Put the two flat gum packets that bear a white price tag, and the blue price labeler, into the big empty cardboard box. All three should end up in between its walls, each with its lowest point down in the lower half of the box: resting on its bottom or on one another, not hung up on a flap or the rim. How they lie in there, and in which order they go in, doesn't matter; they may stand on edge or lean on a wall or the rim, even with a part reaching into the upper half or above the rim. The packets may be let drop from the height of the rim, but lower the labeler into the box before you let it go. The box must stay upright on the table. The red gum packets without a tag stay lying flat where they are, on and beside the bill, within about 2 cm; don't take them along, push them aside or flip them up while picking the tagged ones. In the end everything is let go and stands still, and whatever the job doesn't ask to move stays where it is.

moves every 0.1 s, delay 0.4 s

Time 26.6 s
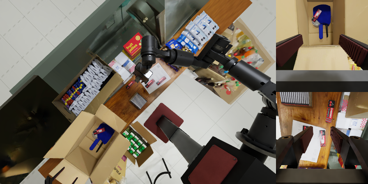C587 R504716283493600495421497561042e586650296 L407675145522594528580500439082e433641080

R504520503
R501509500
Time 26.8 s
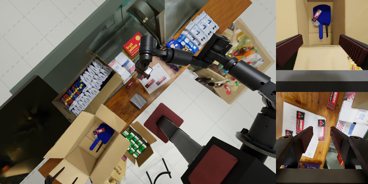C587 R508725291499600500418499557042e587651296 L407675145522594528580500439082e433641080

R501503500
hold
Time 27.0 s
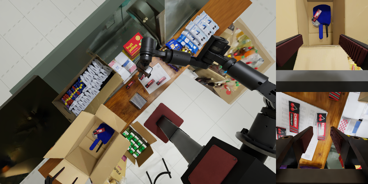C587 R511734294501600501418501557042e588655296 L407675145522594528580500439082e433641080

hold
R499503499
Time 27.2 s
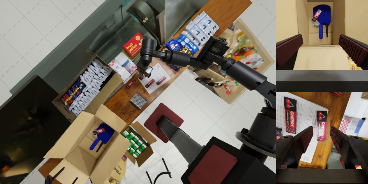C587 R511737294501600500418501557042e589657296 L407675145522594528580500439082e433641080

R498507499
R499510499
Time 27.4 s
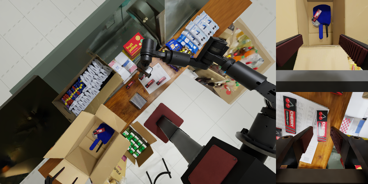C587 R511738294501600500418501557042e589657296 L407675145522594528580500439082e433641080

R500511499
R500510500
R500509500
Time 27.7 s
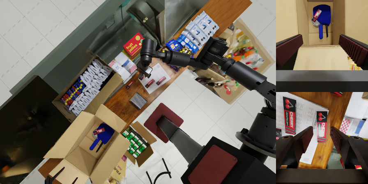C587 R510738294501600500418500557042e589658296 L407675145522594528580500439082e433641080

R500505500
hold
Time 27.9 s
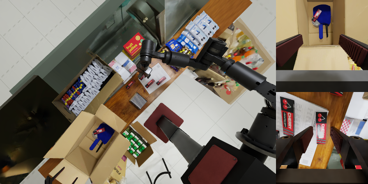C587 R510740294500600500418500557042e589658295 L407675145522594528580500439082e433641080

hold
hold
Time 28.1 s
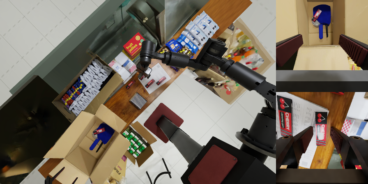C587 R510742294500600500418500557042e589659295 L407675145522594528580500439082e433641080

hold
R500501500
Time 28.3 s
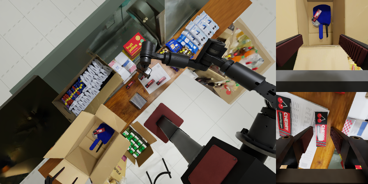C587 R510743294500600500418500557042e589659295 L407675145522594528580500439082e433641080

R500501500500501501492
R500501500500501501492
R500501500500500500484
R500500500500500500484
R500500499500500500484
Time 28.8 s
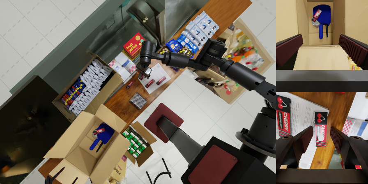C587 R510743294500600500418500557042e589660295 L407675145522594528580500439082e433641080

R500500500500500500484
R500500500500500500492
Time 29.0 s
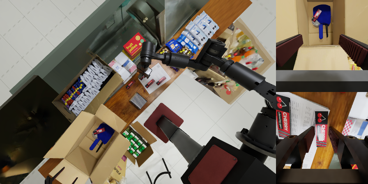C587 R510744294500600500418500557032e590660295 L407675145522594528580500439082e433641080

R500500500500500500492
R500500500500500500492
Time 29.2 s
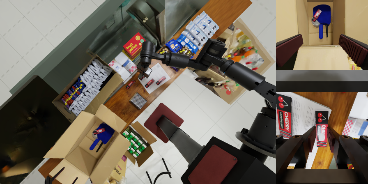C587 R511744294501600500418500557025e590660295 L407675145522594528580500439082e433641080

hold
hold
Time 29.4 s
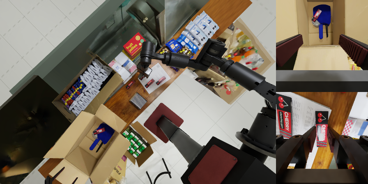C587 R511744294500600500418500557025e590660295 L407675145522594528580500439082e433641080

hold
R500493500
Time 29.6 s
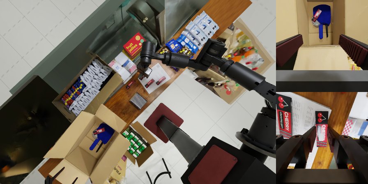C587 R510744294500600500418500557025e590660295 L407675145522594528580500439082e433641080

R499487499
R497471496
R496458494
R487449480498503504490
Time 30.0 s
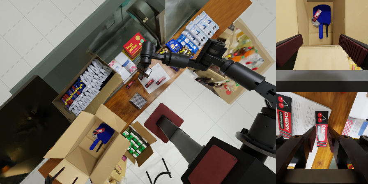C587 R510744294500600500418500557025e590660295 L407675145522594528580500439082e433641080

R480446468495506507490
R474451458494506509490
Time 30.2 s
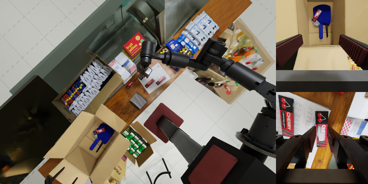C587 R510740293501600500418500557025e589658295 L407675145522594528580500439082e433641080

R471457452494507510490
R471459449493507510490
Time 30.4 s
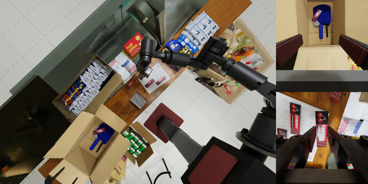C587 R509731291500600500419500558025e587655295 L407675145522594528580500439082e433641080

R472459450493507509490
R472459450493507509490e485499477
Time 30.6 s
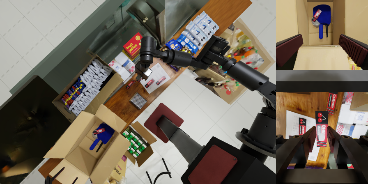C587 R504720284494600496422498563025e586652295 L407675145522594528580500439082e433641080

R471459449493508510490e485500475
R471460448493508510490
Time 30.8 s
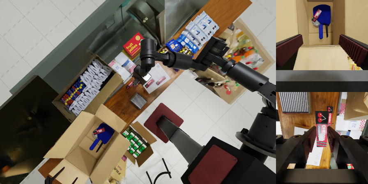C587 R498711274486599492427495568025e583651292 L407675145522594528580500439082e433641080

R471459449493507510490
R471458449493507510490
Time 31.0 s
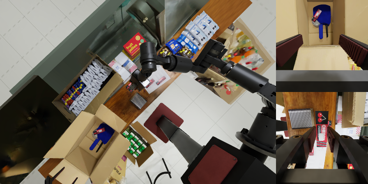C587 R492703263479597488432494573025e580651288 L407675145522594528580500439082e433641080

R472459449493507510490
R472459449494507509490
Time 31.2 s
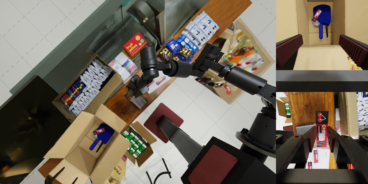C587 R486694253472595485437494578025e577650283 L407675145522594528580500439082e433641080

R472459449494508509490
R470464446493508511490
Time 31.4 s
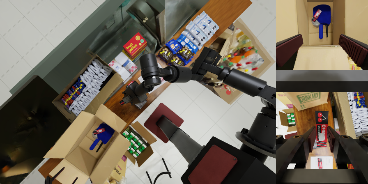C587 R480686242464592482443494582025e574649278 L407675145522594528580500439082e433641080

R468471445492509512490
R465493445494507509490
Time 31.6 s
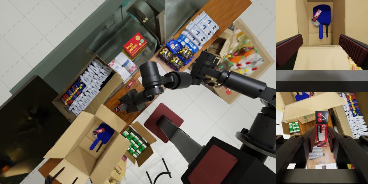C587 R474677232456588480449494586025e572647273 L407675145522594528580500439082e433641080

R464513446496505507490
R468534454497503504490
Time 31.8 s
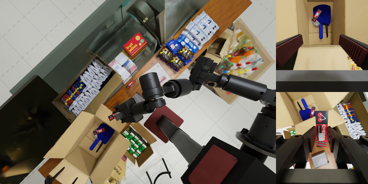C587 R467669221449583479455495589025e569645266 L407675145522594528580500439082e433641080

R471549461498502502490
R473556466498502502490
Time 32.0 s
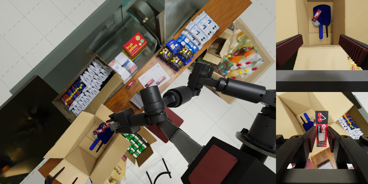C587 R459664210440577478462497592025e568646259 L407675145522594528580500439082e433641080

R474557469498501502490
R478551474498502501490
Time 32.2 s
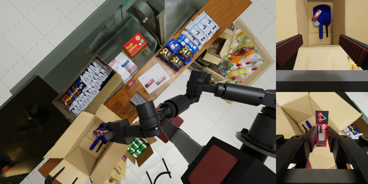C587 R452667200436573478466498594024e567647252 L407675145522594528580500439082e433641080

R483543477
R489529484e499492489
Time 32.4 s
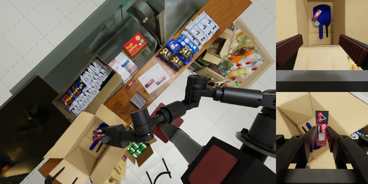C587 R445678193434572479467498595023e568650246 L407675145522594528580500439082e433641080

R494518489500500501490e498491497
R496507496500500501520
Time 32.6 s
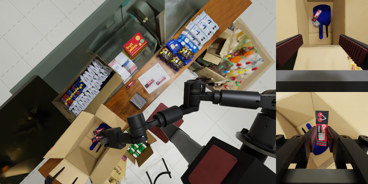C587 R439690187432570478469499595023e569653241 L407675145522594528580500439082e433641080

R499503500500500500520
R500500501500500500516
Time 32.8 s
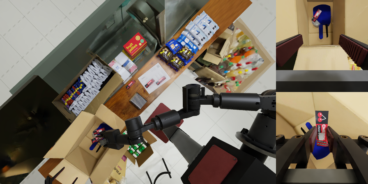C587 R436698183432570478469500595024e569653236 L407675145522594528580500439082e433641080

hold
hold
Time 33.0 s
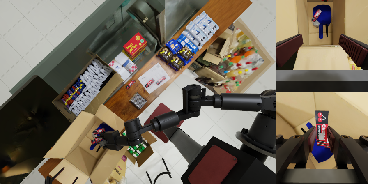C587 R435701181432570478469500595026e568651236 L407675145522594528580500439082e433641080

hold
hold
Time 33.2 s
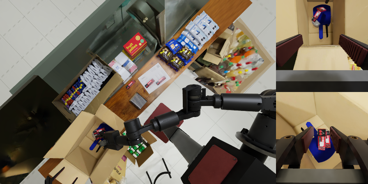C587 R435701181432570478469499595041e568651236 L407675145522594528580500439082e433641080

hold
hold
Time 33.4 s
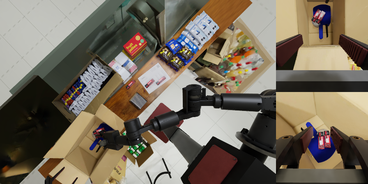C587 R435701181432570478469499595042e568651236 L407675145522594528580500439082e433641080

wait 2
R504495501
R509489503
R519476506
R528466510
R536456513501500500516e500499538
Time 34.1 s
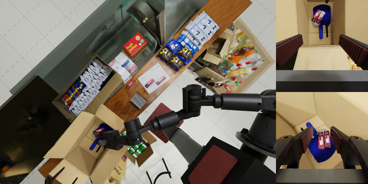C587 R435700181432570478469500595042e568651237 L407675145522594528580500439082e433641080

R542449515501500500516e500493539
R538452515501499501532
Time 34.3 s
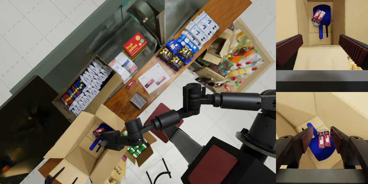C587 R438697181432570478470500595042e569652239 L407675145522594528580500439082e433641080

R532458513500500501524
R522472509501500501522
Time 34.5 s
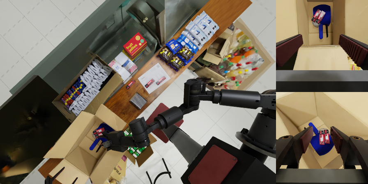C587 R444689183432570478470501595045e569654245 L407675145522594528580500439082e433641080

R513483506501500501511
R506492502500500500506
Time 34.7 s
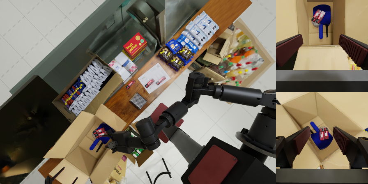C587 R453679186432570478470500595059e569652252 L407675145522594528580500439082e433641080

R501498501
hold
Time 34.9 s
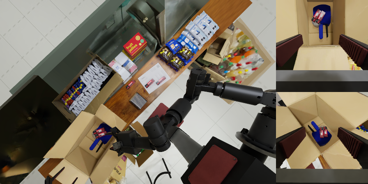C587 R459671188432570479470500595077e569651256 L407675145522594528580500439082e433641080

hold
hold
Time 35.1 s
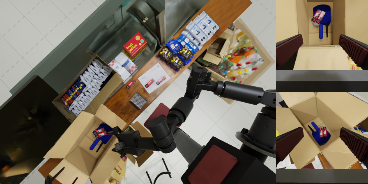C587 R462669189431570479470499595083e569650257 L407675145522594528580500439082e433641080

hold
hold
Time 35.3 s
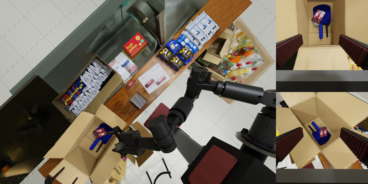C587 R462668189432570479470499595083e569650258 L407675145522594528580500439082e433641080

hold
hold
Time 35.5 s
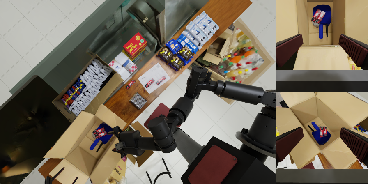C587 R462668189432570479470499595083e569650258 L407675145522594528580500439082e433641080

hold
hold
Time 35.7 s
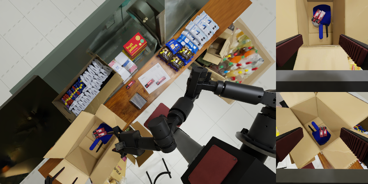C587 R462668189432570479470499595083e569650258 L407675145522594528580500439082e433641080

hold
hold
